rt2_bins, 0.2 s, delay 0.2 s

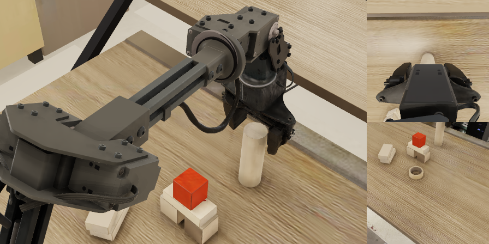R 443 74 91, 15 1 -99, -1 -100 -1, 50. Camera 36 -192 576, 52 49 -70, 69 -73 0

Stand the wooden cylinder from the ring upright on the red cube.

0 127 128 128 128 128 128 28
